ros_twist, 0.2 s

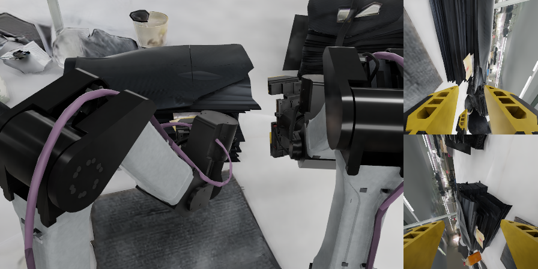R 444 -202 188, 92 13 -38, -37 -4 -93, 94. L 376 -26 188, 94 2 -35, 35 -1 94, 42. Camera -257 32 742, 76 -9 -65, -12 -99 1

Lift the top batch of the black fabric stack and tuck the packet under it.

finished: true
